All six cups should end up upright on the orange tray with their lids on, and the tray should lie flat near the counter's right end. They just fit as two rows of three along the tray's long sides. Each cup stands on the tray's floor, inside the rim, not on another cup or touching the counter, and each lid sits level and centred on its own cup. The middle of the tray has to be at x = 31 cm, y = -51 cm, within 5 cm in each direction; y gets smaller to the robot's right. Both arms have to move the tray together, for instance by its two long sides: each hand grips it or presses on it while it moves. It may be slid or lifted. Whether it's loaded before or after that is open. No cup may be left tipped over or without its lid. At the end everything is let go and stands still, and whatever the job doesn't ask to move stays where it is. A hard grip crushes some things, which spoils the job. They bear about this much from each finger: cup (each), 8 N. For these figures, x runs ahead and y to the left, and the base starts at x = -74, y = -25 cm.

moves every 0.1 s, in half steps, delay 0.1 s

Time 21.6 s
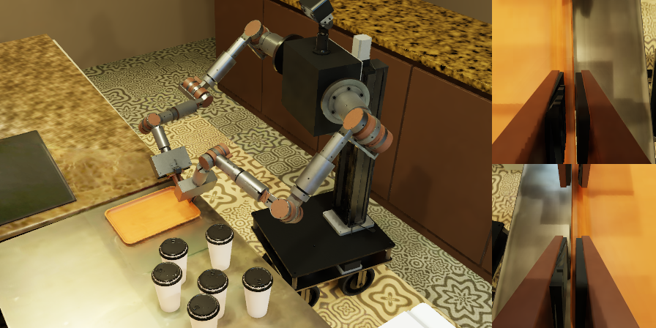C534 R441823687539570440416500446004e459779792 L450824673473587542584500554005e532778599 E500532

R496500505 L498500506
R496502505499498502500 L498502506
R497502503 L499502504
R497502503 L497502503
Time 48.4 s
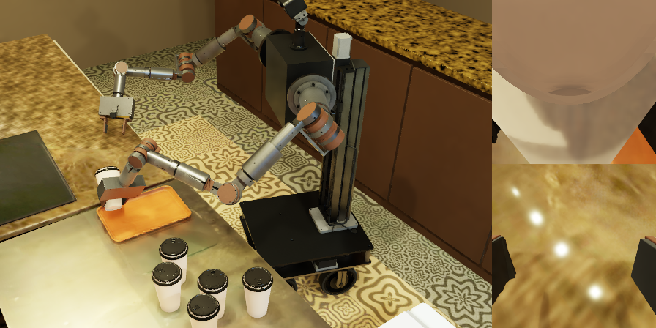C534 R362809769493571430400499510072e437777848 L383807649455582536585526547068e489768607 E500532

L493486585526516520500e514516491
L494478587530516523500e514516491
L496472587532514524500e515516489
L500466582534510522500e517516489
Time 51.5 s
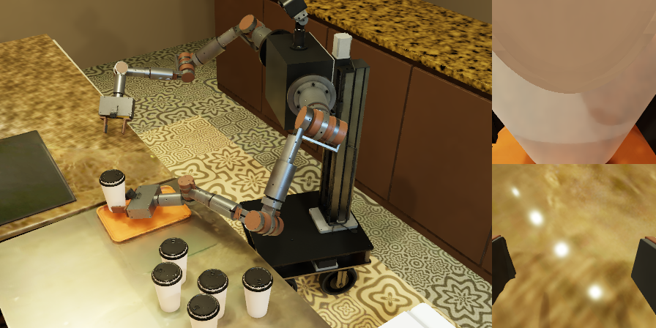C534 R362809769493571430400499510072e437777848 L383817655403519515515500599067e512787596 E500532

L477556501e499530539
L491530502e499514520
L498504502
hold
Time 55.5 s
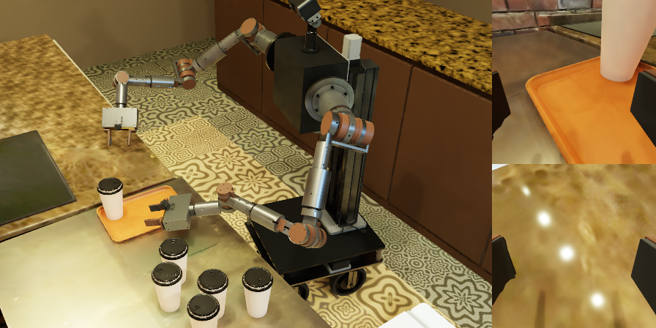C534 R374809742500571430400499499072e439777829 L419811631402519505505500600072e548785577 E500532

B487511520
B487512520
B490509515
B493506510
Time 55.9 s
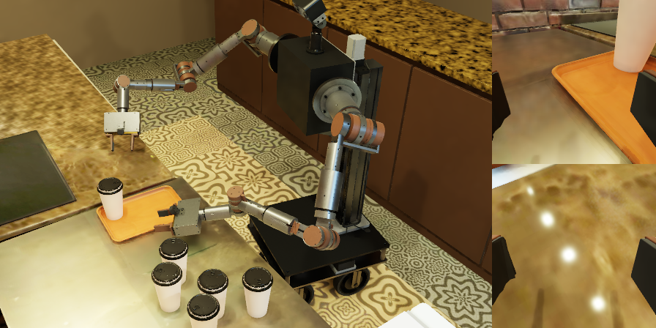C534 R378809733503571430400499496072e440777822 L428811623402519501501500600072e557785574 E500532

B496503505
hold
hold
hold
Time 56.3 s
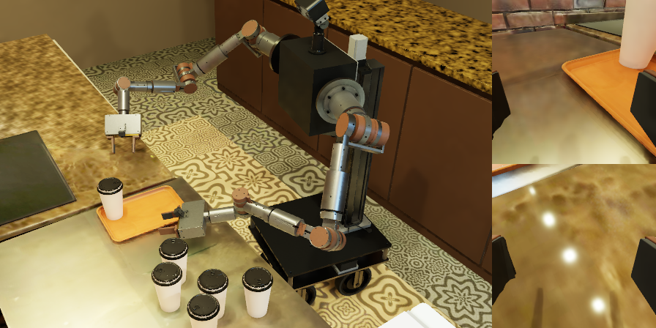C534 R379809730503571430400499495072e441777820 L430811621402519500500500600072e562786575 E500532

hold
L500498496499494504500e506518513
L506492479501476509500e523566550
L530496445504452512500e551612595
L572520399506430507500e580628630
L620554364506420496500e597616646
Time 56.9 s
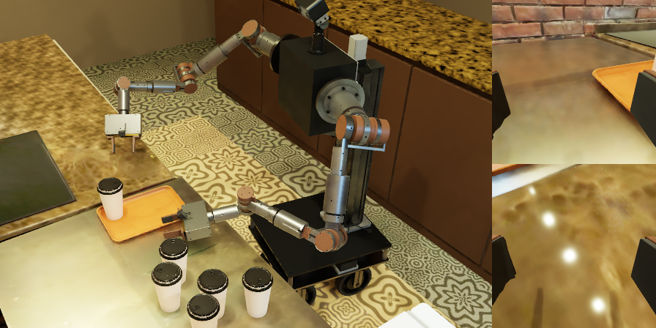C534 R379809731503571430400499495072e441777820 L438811607407512466466499594072e571802591 E500532

L644572368506426490500e596584632
L613558413504450489500e564546588
L548526471502482494500e525516534
L507506498
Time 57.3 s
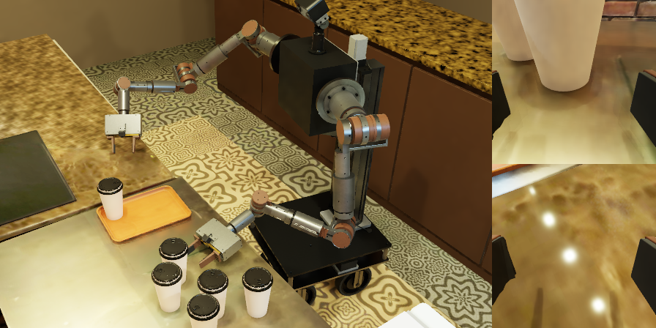C534 R379809730503571430400499495072e441777820 L459821588427519435434501575072e585816610 E500532

hold
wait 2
L478498479e485502511
L434504438497496501500e452504541
L413518414500492500500e426502563
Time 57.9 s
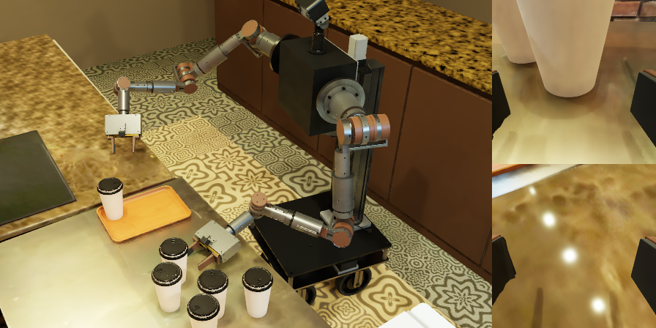C534 R379809730503571430400499495072e441777820 L453822582427518434433501574072e582817614 E500532

L436524438504494500500e438498553
L475512475e473498524
L496502494
hold
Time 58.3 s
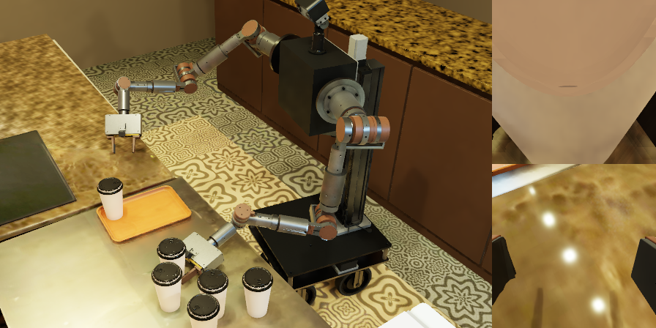C534 R379809731503571430400499495072e441777820 L444825574429519433431500573072e573817621 E500532

hold
hold
L498500499500500500494
L496500499500500500494
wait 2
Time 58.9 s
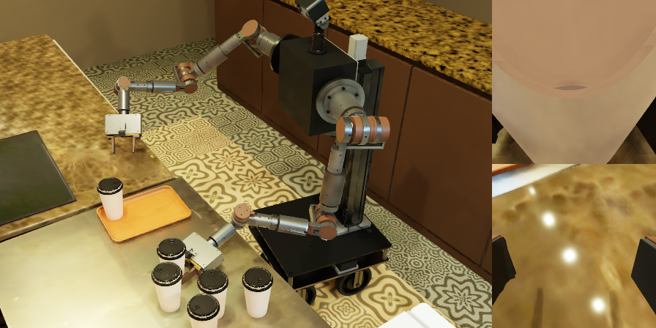C534 R379809731503571430400499495072e441777820 L444825574429519433431500573068e573817621 E500532

L500488500
L500476500
L500474500
L500474500
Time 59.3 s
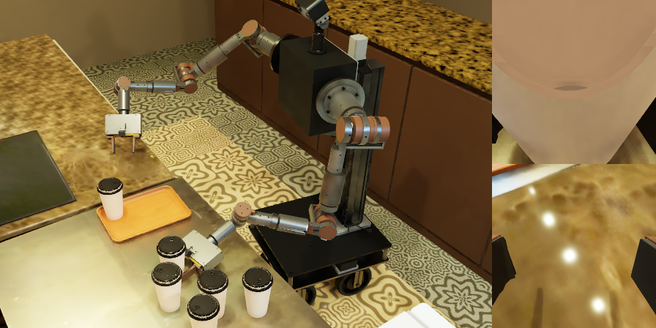C534 R379809731503571430400499495072e441777820 L444821574429519433431500573068e573816621 E500532

L498474499
L498474499
L500474500
L500474500
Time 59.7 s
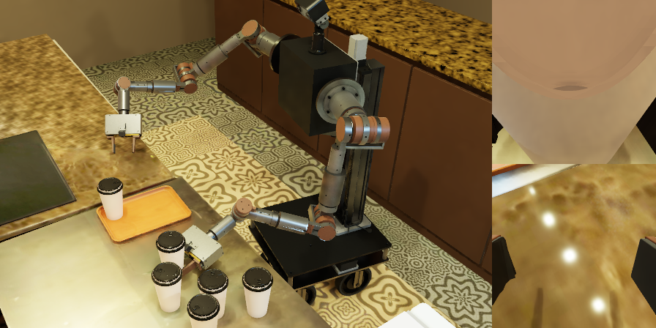C534 R379809731503571430400499495072e441777820 L444816574429519433431500573068e572816619 E500532

L500484500
L497496501
hold
hold
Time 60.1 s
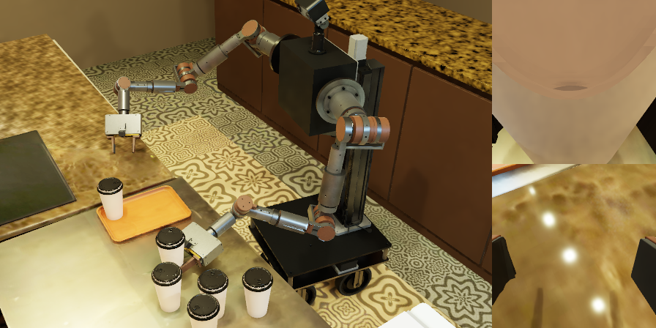C534 R379809731503571430400499495072e441777820 L444814574429519433431500573068e570815619 E500532

hold
L480500524500506500500e491498501
L429500594502524501500e465490501
L378498680505546504500e440480500
L357494747505562504500e418470500
L373492783501568503500e408462504
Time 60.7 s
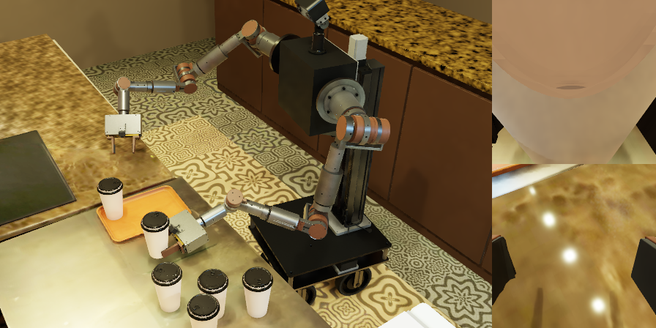C534 R379809730503571430400499495072e441777820 L426814602414519453452498588068e562812619 E500532

L405492783497566501500e409456507
L439498751496558500500e417454508
L470502690494544500500e435460507
L488502611494526498500e462476504
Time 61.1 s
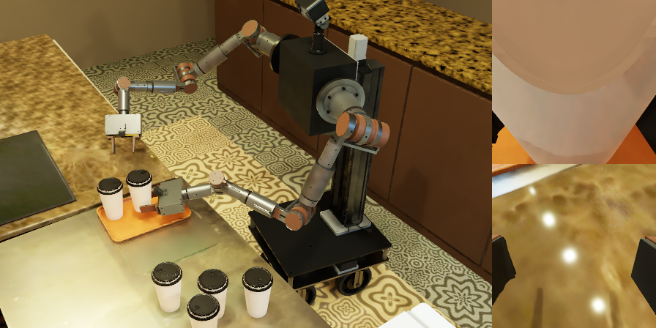C534 R379809730503571430400499495072e441777820 L407814664402519501501500600068e544804620 E500532

L495500539498510499500e487490501
L498500506
hold
hold
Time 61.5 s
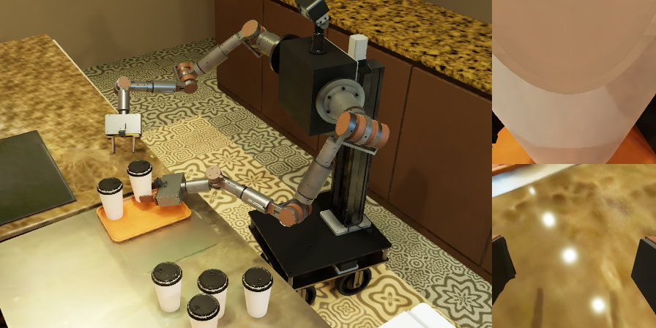C534 R379809731503571430400499495072e441777820 L406814669402520505505500600068e540802622 E500532

hold
L490518498e500502511
L475556499e499508534
L476564501e499508540
L490532503e499504519
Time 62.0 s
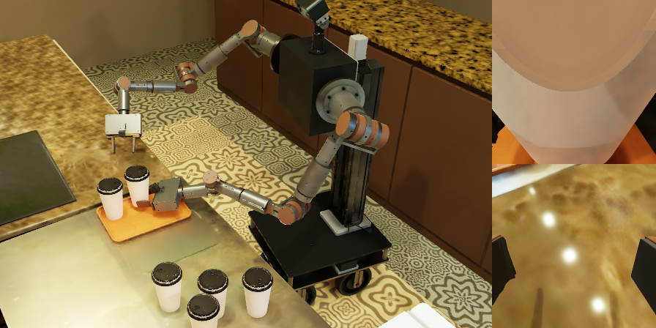C534 R379809731503571430400499495072e441777820 L402823669402519505505501600068e540802624 E500532

L500506500
hold
hold
hold
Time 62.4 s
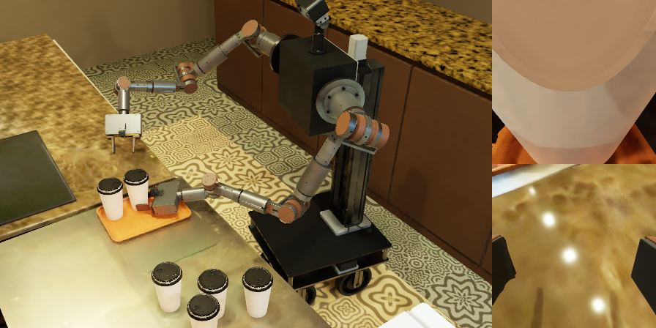C534 R379809731503571430400499495072e441777820 L402824669402519505505500600068e540803626 E500532

hold
L502498501500500500505
L502496501500500500505
L513494501
L524492499
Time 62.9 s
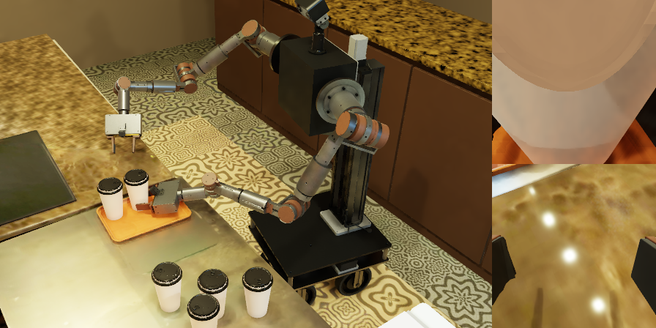C534 R379809731503571430400499495072e441777820 L403822669402519505505500600072e541803626 E500532

L524492499
L522488498
L522484498
L520484499
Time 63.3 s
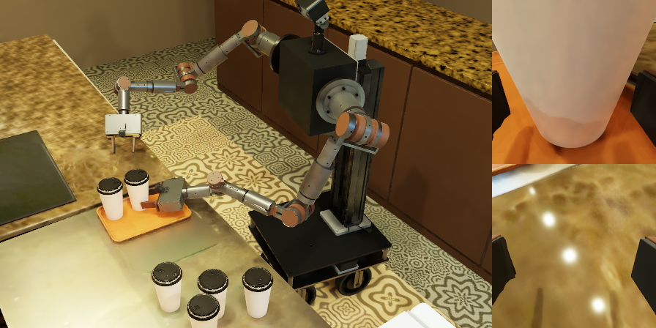C534 R379809731503571430400499495072e441777820 L408820669402519505505500600072e543804623 E500532

L520484499
L522484500
L522484500
L520484499
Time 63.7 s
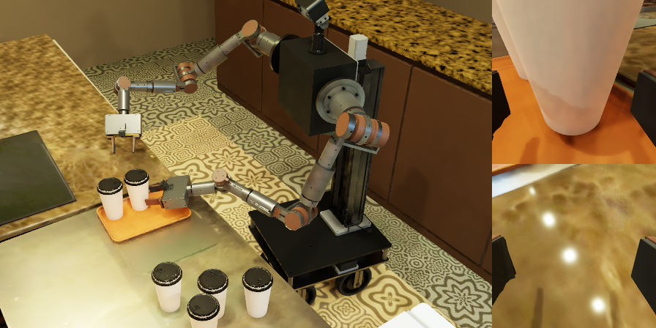C534 R379809731503571430400499495072e441777820 L413816669402519505505500600072e546805619 E500532

L520484499
L522484500
L522484500
L520484497
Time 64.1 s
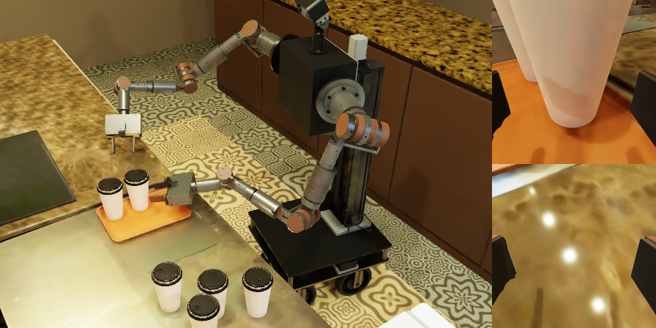C534 R379809731503571430400499495072e441777820 L417812668402519505505500600072e548805616 E500532

L512490498
hold
hold
hold
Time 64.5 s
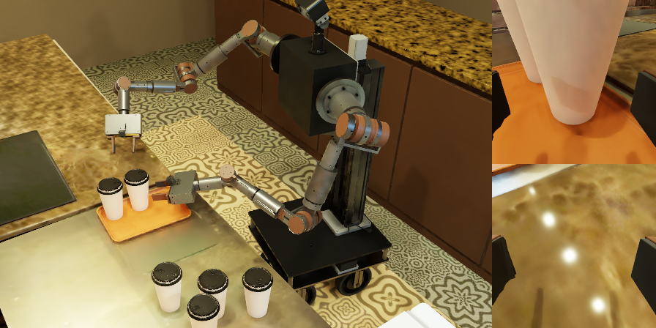C534 R379809731503571430400499495072e441777820 L418811668402519505505500600072e550806615 E500532

L500506472501494498500e508504497
L502518391503474497500e528512489
L517532294503450497500e553520480
L546542224503434497500e572526475
L584542187501426496500e584526473
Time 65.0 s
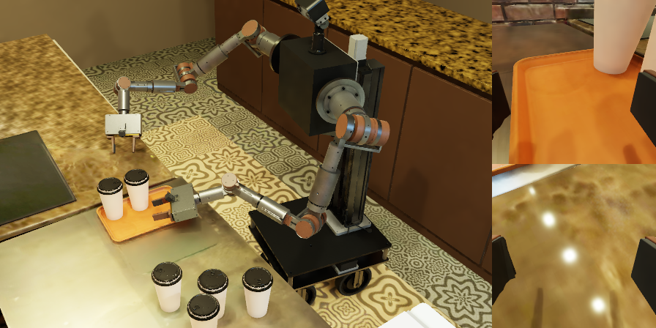C534 R379809731503571430400499495072e441777820 L421816636405521479478498597072e557808612 E500532

L621532186499424497500e586520473
L641518222496430500500e580516476
L633508288495446502500e567510483
L587500377495468502500e542506491
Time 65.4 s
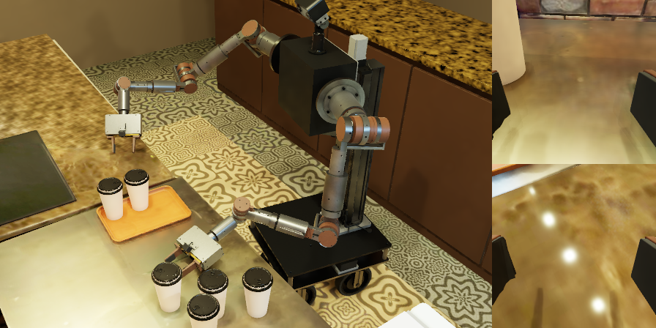C534 R379809731503571430400499495072e441777820 L447821573430521432430500572072e573812607 E500532

L532500457498488499500e514502497
L504500495
hold
hold
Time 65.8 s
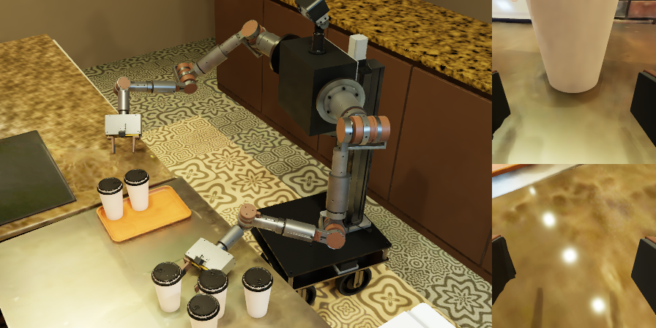C534 R379809730503571430400499495072e441777820 L456821561437519425423501564072e577813606 E500532

hold
L484502481e487498501
L447512438497500501500e455488504
L428520411e432480503
L446518429502498501500e445482504
L479504470e475492503
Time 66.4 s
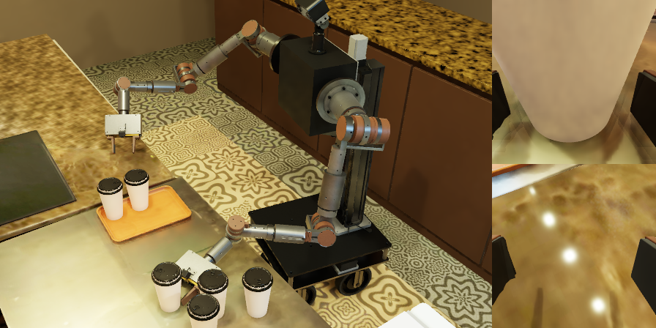C534 R379809730503571430400499495072e441777820 L444825547437519425424501565072e569811606 E500532

L497500497
hold
hold
hold
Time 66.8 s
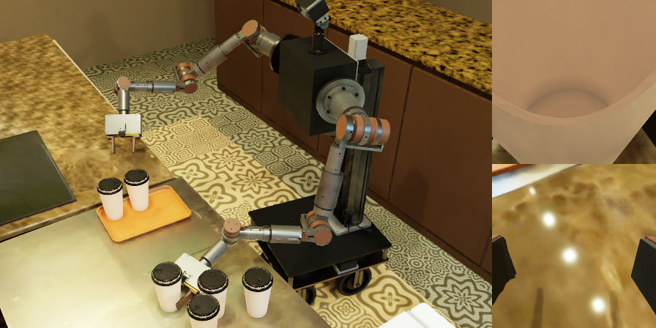C534 R379809730503571430400499495072e441777820 L443825547437519425424500564072e566810607 E500532

L500500500500500500494
L500500500500500500494
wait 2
L500488500
L500476500
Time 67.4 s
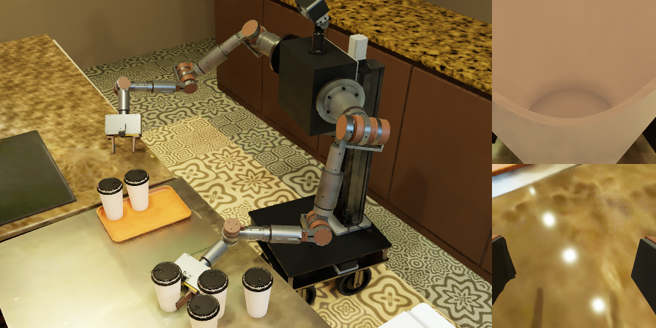C534 R379809730503571430400499495072e441777820 L443824547437519425424500564068e566810607 E500532

L501474498
L501474498
L498474499
L500474500
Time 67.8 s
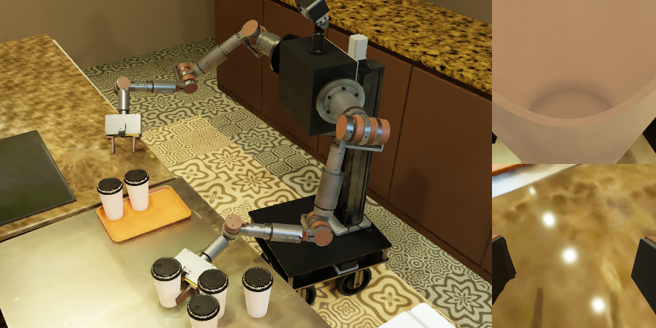C534 R379809730503571430400499495072e441777820 L443819547437519425424500564068e566809605 E500532

L500474500
L498474499
L500484500
L500496500
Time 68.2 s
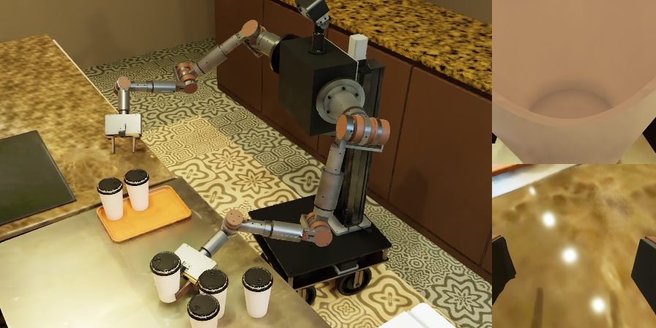C534 R379809730503571430400499495072e441777820 L443814547437519425424500564068e566808604 E500532

hold
hold
L480502522501506498500e491498501
L432508581503522499500e472492506
L380508652504538501500e447484515
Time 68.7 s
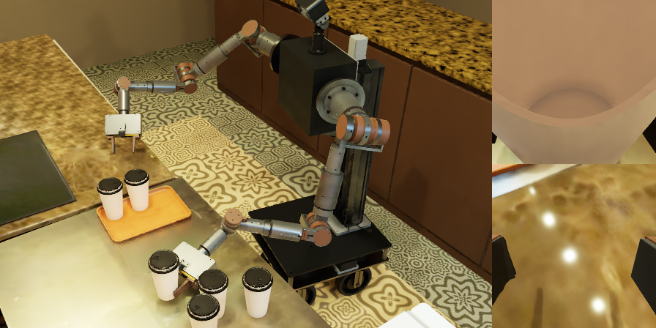C534 R379809730503571430400499495072e441777820 L437815554432520430429501570068e562807605 E500532

L351506714504550501500e427476523
L353500752501558503500e419468526
L374492760499560502500e418464528
L406490738496554500500e427462527
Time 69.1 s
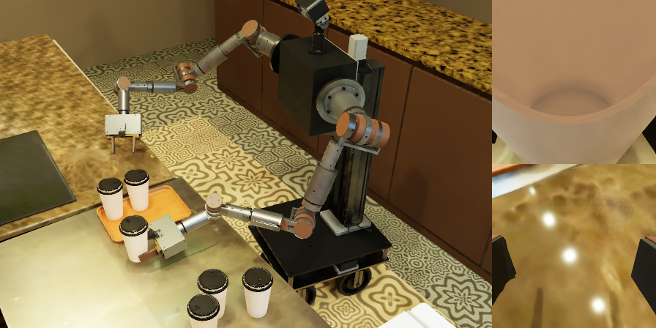C534 R379809730503571430400499495072e441777820 L409816599411520460459498591068e549803609 E500532

L439490687496540500500e441468524
L469492610498524499500e466480517
L490494541500508500500e487492506
L498498506
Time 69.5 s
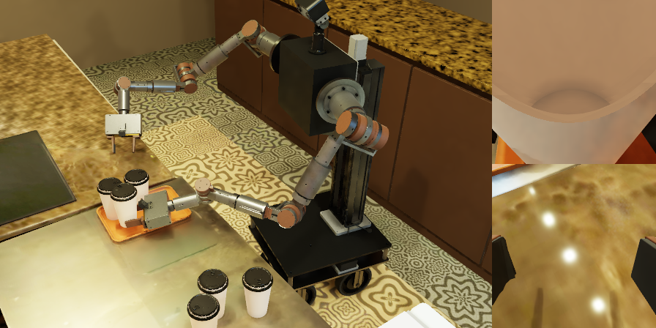C534 R379809731503571430400499495072e441777820 L397814634403520484484500599068e538797613 E500532

hold
hold
hold
L493508497e497500507
L478532491499500502500e490500526
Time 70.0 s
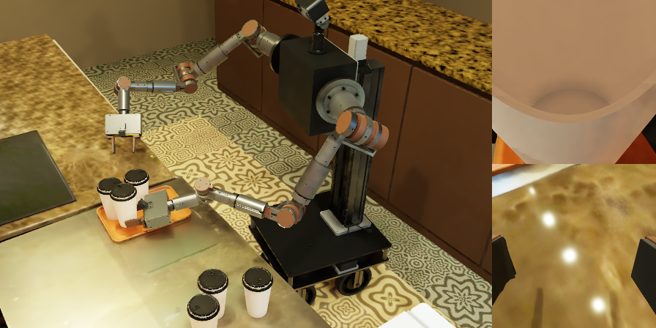C534 R379809731503571430400499495072e441777820 L397815634403520484484500599068e537797614 E500532

L472554494e484500541
L480548501e487500534
L492520503e493498517
hold
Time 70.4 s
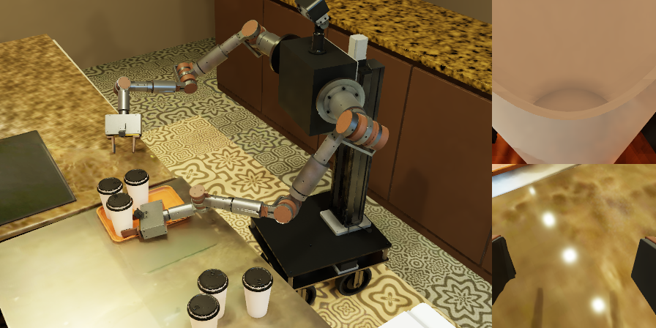C534 R379809731503571430400499495072e441777820 L393824632403519484483500599068e535797620 E500532

hold
hold
hold
L502498501501500498504
hold
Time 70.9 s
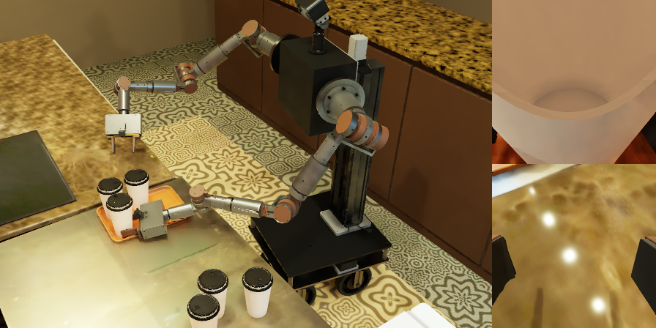C534 R379809731503571430400499495072e441777820 L393824633403519484483500599069e536797620 E500532

L512496503
L523496502
L523494502
L522490504
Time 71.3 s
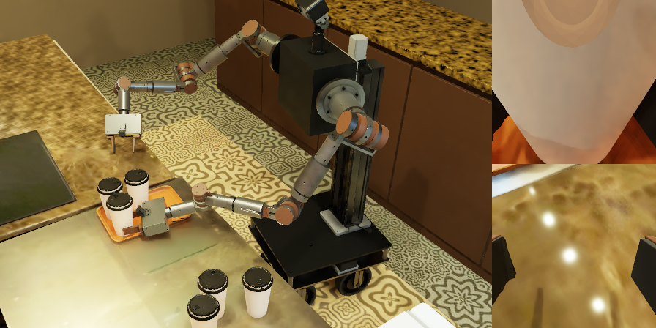C534 R379809731503571430400499495072e441777820 L395821634403519484484500599071e537798618 E500532

L520486504
L520486504
L520486504
L520486504
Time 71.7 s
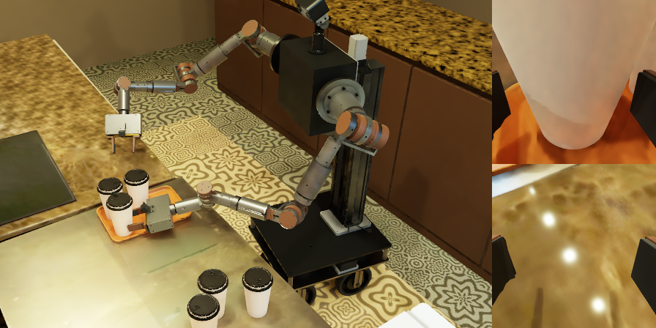C534 R379809731503571430400499495072e441777820 L399818634403519484483500599071e540799615 E500532

L518486503
L517486505
L519486505
L519486505
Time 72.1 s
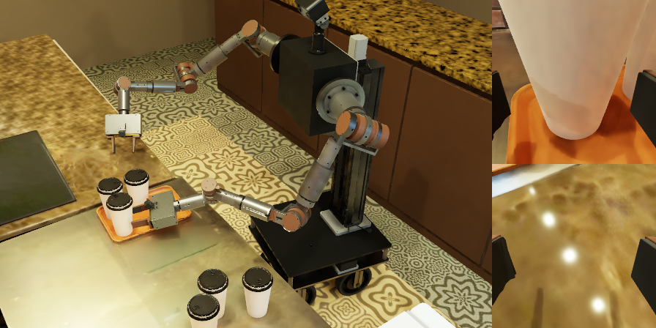C534 R379809731503571430400499495072e441777820 L403814635403519484483500599071e543800612 E500532

L520486504
L519486505
L519486505
L519486505
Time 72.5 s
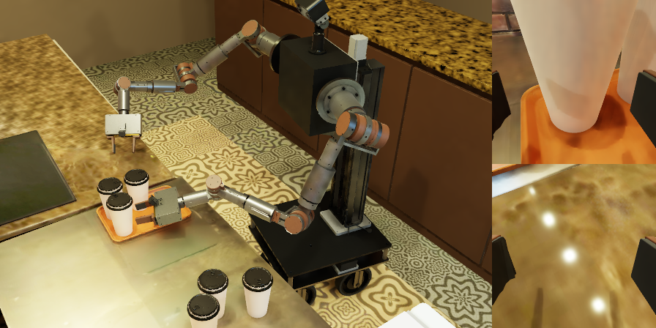C534 R379809731503571430400499495072e441777820 L407810635403519483483500599071e545800609 E500532

L517484505
L516484504
L516484504
L515482506
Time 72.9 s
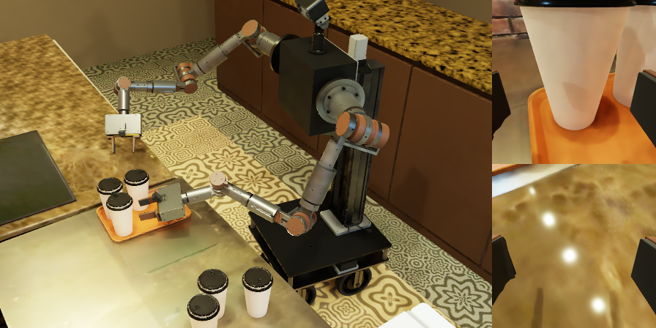C534 R379809731503571430400499495072e441777820 L410807636403519483483500599071e546800607 E500532

L509490506
L505500504
L504504501
L501504503
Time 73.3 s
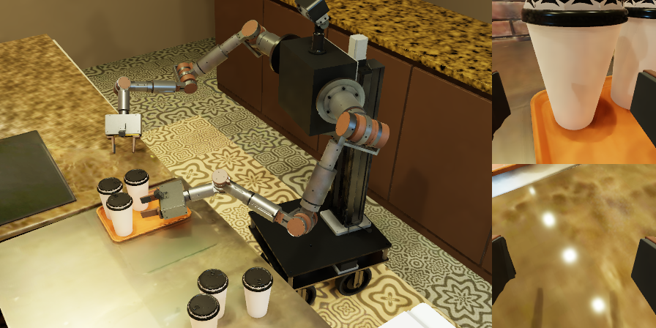C534 R379809731503571430400499495072e441777820 L412805636403519483483500599071e546800606 E500532

hold
hold
hold
hold
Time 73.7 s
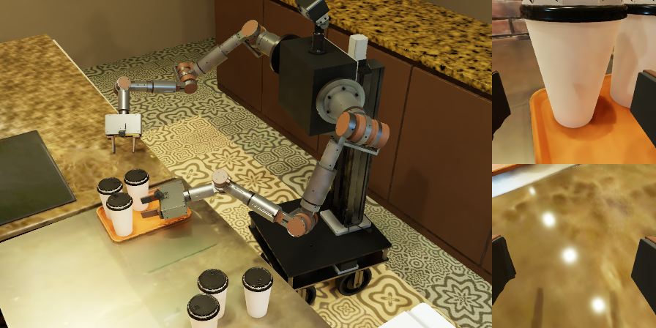C534 R379809731503571430400499495072e441777820 L412805636403519484483500599071e547801606 E500532

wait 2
L505504481500494500500e506506500
L524514428500476500500e525520508
L555530365503454499500e545536518
L596542316505436498500e565546526
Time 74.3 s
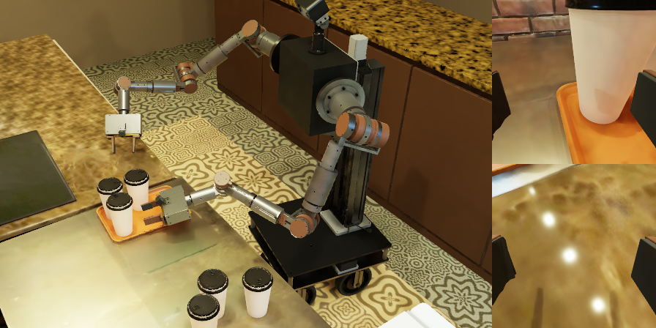C534 R379809731503571430400499495072e441777820 L416808624406519470470500595071e551803607 E500532

L641550289503424497500e578550531
L683552284501416496500e586548534
L712546304501416498500e588542534
L714536343497426501500e582532532
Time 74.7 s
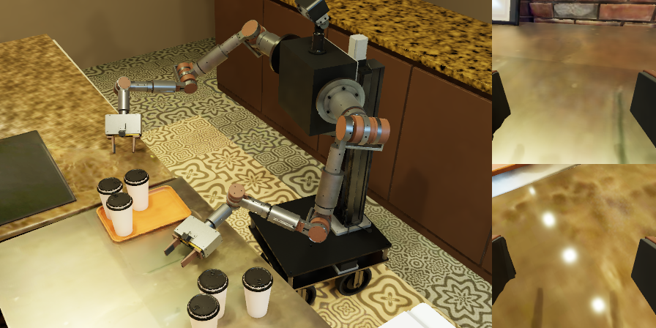C534 R379809731503571430400499495072e441777820 L450817578440521423421500561071e566813614 E500532

L682524391496442500500e566522524
L615514442496464499500e539512515
L542504480500488500500e514504508
L505502498
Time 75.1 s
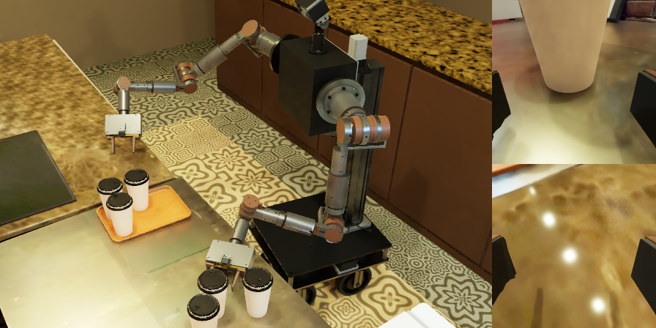C534 R379809730503571430400499495072e441777820 L483821558473519406404500528071e578817618 E500532

hold
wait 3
L491500473497496501500e485496500
L478508420496488500500e454488503
L473520388500482500500e433482506
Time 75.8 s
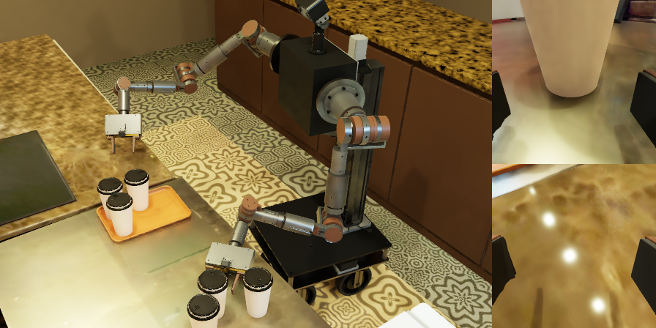C534 R379809730503571430400499495072e441777820 L482822553475518405403501526071e577817619 E500532

L483520414504484500500e442484505
L494508465502494501500e475492503
L500502496
hold
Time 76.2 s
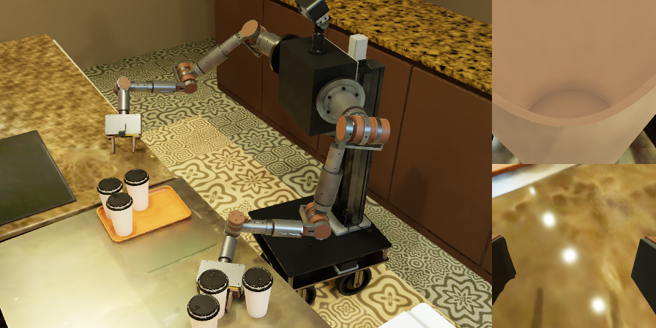C534 R379809730503571430400499495072e441777820 L478825539482519403402501518071e567814619 E500532

hold
hold
L500500500500500500495
L500500500500500500495
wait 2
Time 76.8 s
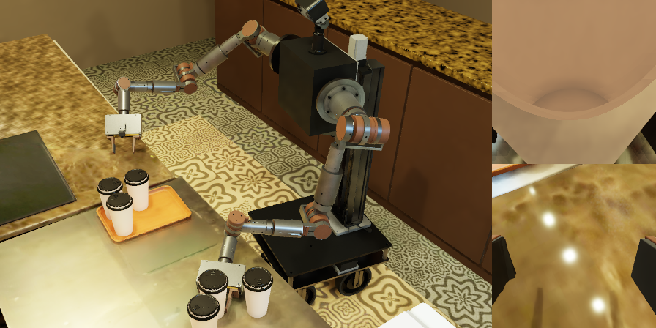C534 R379809730503571430400499495072e441777820 L478825539482519403402501518068e568814619 E500532

L500488500
L500476500
L500474500
L500476500
L500476500
